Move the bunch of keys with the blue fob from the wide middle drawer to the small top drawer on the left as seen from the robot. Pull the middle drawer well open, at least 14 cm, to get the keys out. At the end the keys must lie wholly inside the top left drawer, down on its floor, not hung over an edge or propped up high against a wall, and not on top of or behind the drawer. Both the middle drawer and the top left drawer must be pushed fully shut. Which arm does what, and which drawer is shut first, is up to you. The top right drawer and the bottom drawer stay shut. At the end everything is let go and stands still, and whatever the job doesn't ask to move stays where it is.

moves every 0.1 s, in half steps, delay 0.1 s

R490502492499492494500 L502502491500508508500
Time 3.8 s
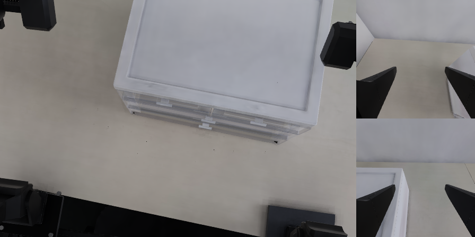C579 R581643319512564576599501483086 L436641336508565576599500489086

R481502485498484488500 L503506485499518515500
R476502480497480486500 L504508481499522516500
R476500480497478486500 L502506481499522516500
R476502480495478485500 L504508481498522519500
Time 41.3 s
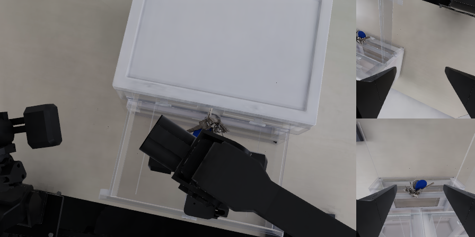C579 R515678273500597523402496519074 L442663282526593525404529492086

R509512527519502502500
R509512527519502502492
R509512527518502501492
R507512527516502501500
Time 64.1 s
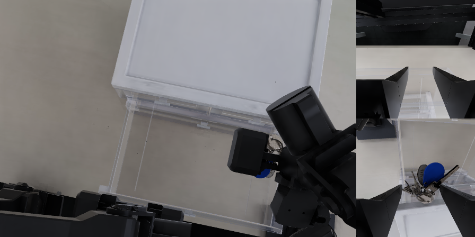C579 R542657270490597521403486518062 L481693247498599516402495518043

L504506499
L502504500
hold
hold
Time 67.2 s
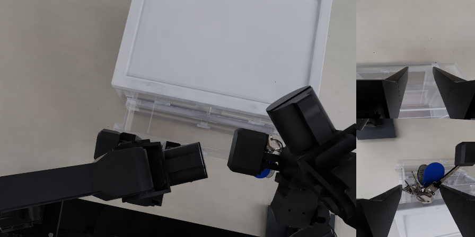C579 R542657270490597521403486518062 L490694280503592539402496519043

L508500531506500499500
L508500531506500499500
L506498531506500499500
L508498531
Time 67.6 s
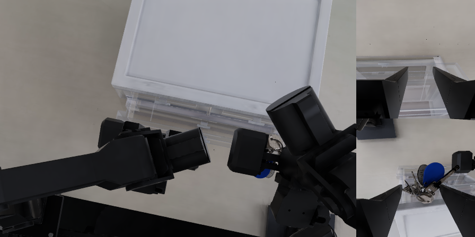C579 R542657270490597521403486518062 L491694286504591542402496519043

L508500529504500499500
L508498531506500499500
L508498531506500499500
L508500529
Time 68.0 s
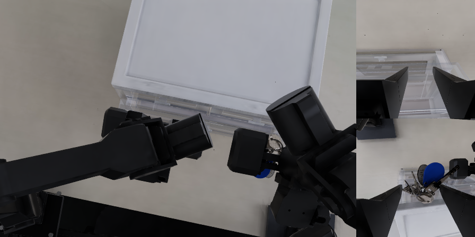C579 R542657270490597521403486518062 L493694291504589545402495519043

L506498529
L506500529
L503500518
L502500508
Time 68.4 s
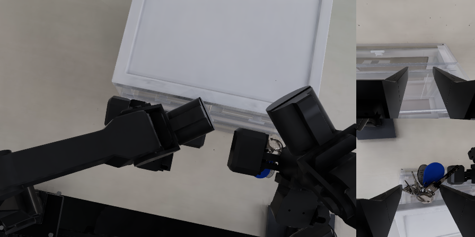C579 R542657270490597521403486518062 L494695296505589545402495519043

L499492494
L497482484
L496478480498500500500
L494478481
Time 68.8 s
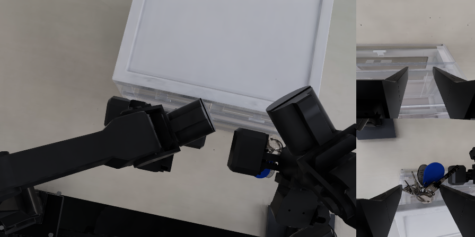C579 R542657270490597521403486518062 L494693295505589545402495519043

L496478480496500501500
L498476480
L499474484496500501500
L497474484
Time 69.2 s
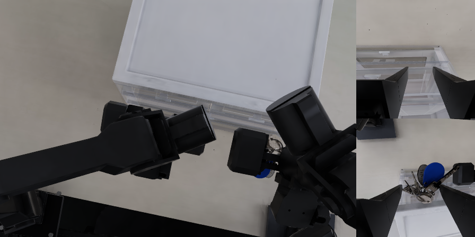C579 R542657270490597521403486518062 L493688291504590543402495519043

L497474486498500500500
L498472488498498498510
L500470492498500500510
L500470492498500500505
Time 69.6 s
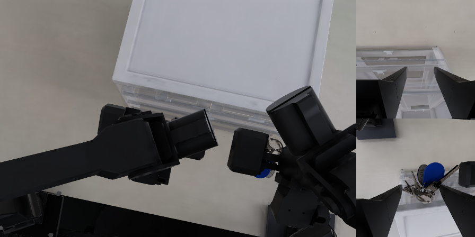C579 R542657270490597521403486518062 L493683289504591542402495519051

L499470494498500500512
L499472494498500500512
L499470496498500500507
L501470494
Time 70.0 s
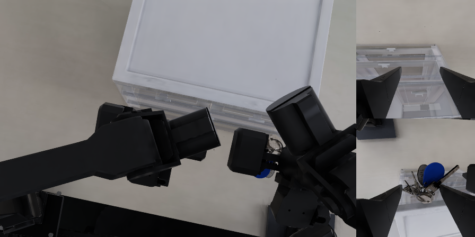C579 R542657270490597521403486518062 L493677288503591540402495519066

L501470496498500498500
L499470496
L499470496496500501506
L499470494496498501506
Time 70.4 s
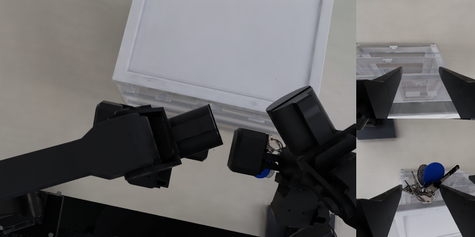C579 R542657270490597521403486518062 L493671287504592539402496519066

L499478496
L500492498
hold
hold
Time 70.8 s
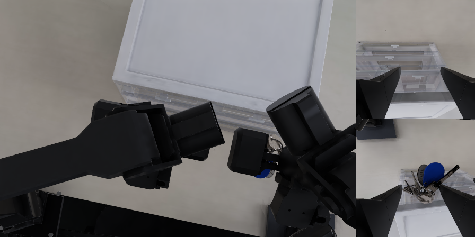C579 R542657270490597521403486518062 L493667286503593538402496519070

hold
L504506509500502500485
L506514519500502498485
L505518526500502498495
L505518526500500498494
L505516524500500498486
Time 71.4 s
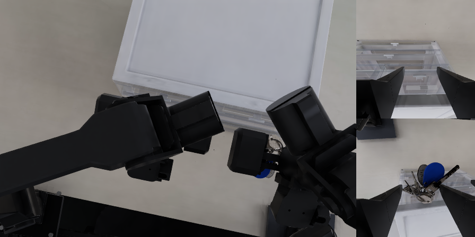C579 R542657270490597521403486518062 L494670290505593537402497520051

L505516524
L507514525
L505514526
L503510518
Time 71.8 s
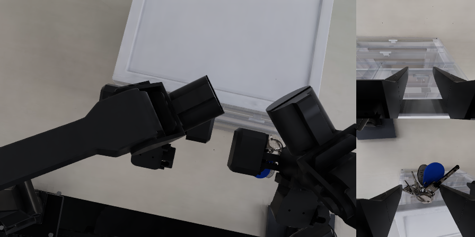C579 R542657270490597521403486518062 L495673294505593537402498520043

L502506508500500500491
L500502502498500498491
hold
hold
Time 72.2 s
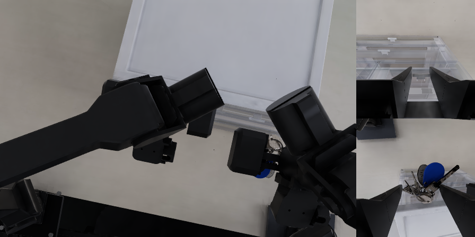C579 R542657270490597521403486518062 L495674296506593536402499520032

hold
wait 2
L500500498500500502488
L500500500502500500488
L500500502502500500494
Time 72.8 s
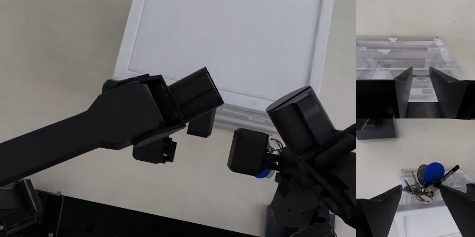C579 R542657270490597521403486518062 L496674296506593536402499520027

L498500500500500500495
L500500500500500500495
L500500500500500500495
L496500489500500500505
L493500477
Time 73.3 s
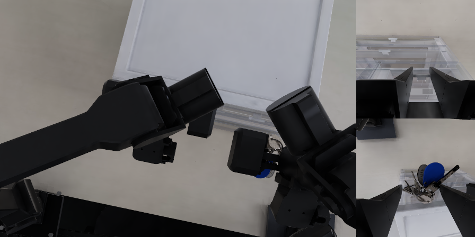C579 R542657270490597521403486518062 L496674296506593537402499520027

L492500469
L494500469
L492500471
L492498471
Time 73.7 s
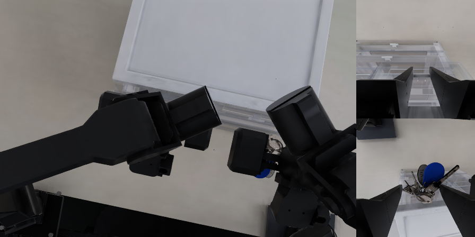C579 R542657270490597521403486518062 L494674290506593537402499520026

L492500471
L492500471
L492498471
L494498471
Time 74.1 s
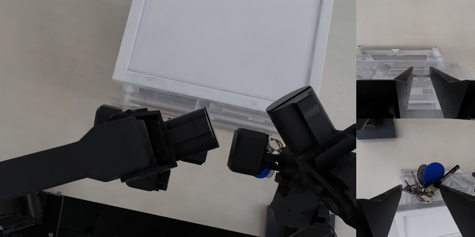C579 R542657270490597521403486518062 L493674284506593537402499520026

L494498471
L493498473
L492498471
L492498471
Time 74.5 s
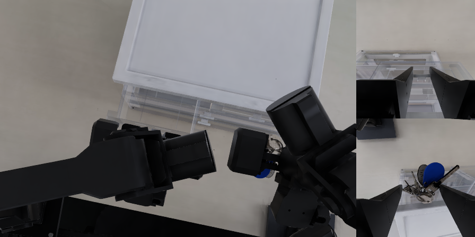C579 R542657270490597521403486518062 L492674279506593537402498520026

L492498471
R489500504 L494498471
R477500507 L494496471
R471500510500500498500 L492498471
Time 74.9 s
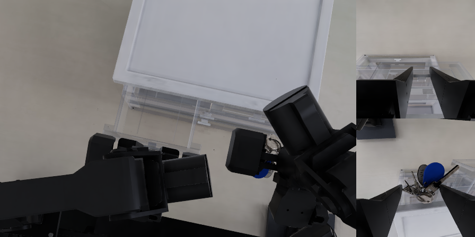C579 R541657271490597520403486518062 L491674273506593537402498520026

R471500510 L493498473
R471498508500500498500 L495498473
R473498507498500498500 L494498471
R473500507 L494498471
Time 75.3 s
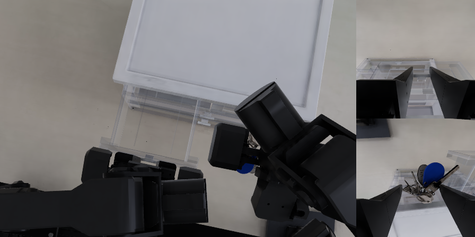C579 R535657272491598520402487518062 L490674267506593537402498520026

R471500510498500498500 L494498471
R471500508499500496500 L493498473
R471498510 L493496475
R471498510500502498500 L496498478
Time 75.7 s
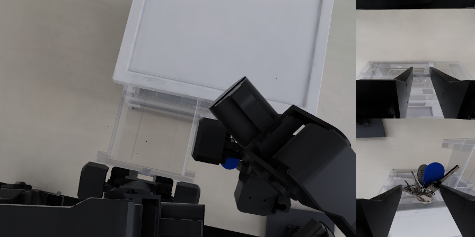C579 R529657274493598519402490517062 L488674261506593538402498520026

R473498509 L496498478
R473498507498500498500 L498496488
R471498508 L499498496
R471500508
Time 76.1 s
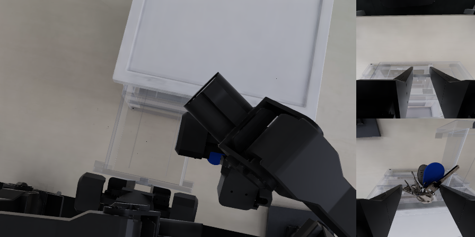C579 R524657276494598518402491518062 L488674258506592538402498520026

R471498510
R471498510498502498500
R471500508
R473498507
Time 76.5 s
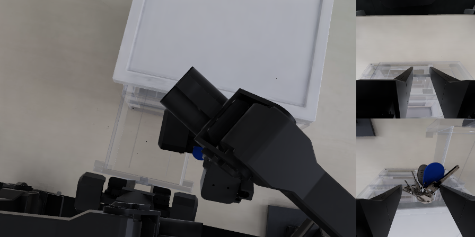C579 R518657278495598517402492518062 L488674258506592538402498520026

R473498509
R471500510
R471498510
R471496508502500502500
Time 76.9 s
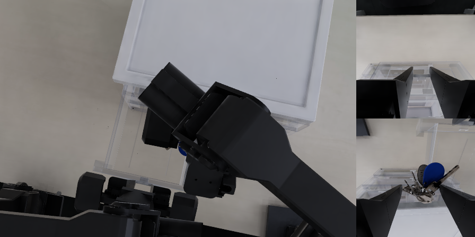C579 R512657279496598517402493518062 L488674258506592538402498520026

R471498508
R473498507
R473500507500502502500
R477498507503502504500
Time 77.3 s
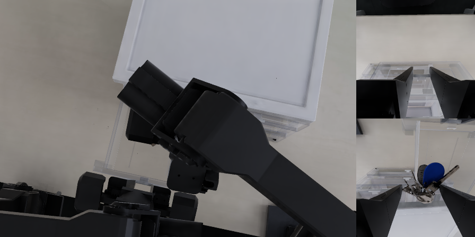C579 R507658281495598518402492518062 L488674258506592538402498520026

R481498506
R483498507
R483498505500500502500
R485498505
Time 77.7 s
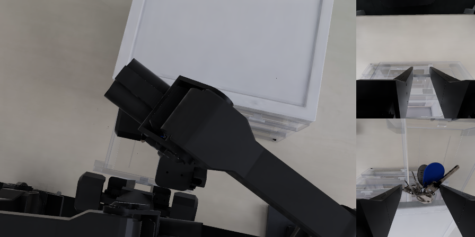C579 R503658282494598519402491519062 L488674258506592538402498520026

R487498505
R487500505500500502500
R490500502
R492498502
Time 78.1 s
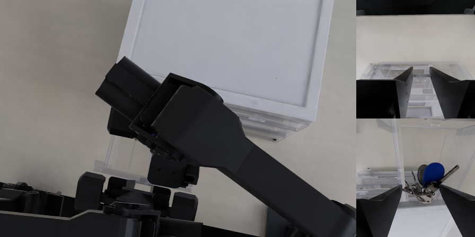C579 R500658283494598519402490518062 L488674258506592538402498520026

R494498501502500502500
R492500502
R490500502
R491500504500502502500
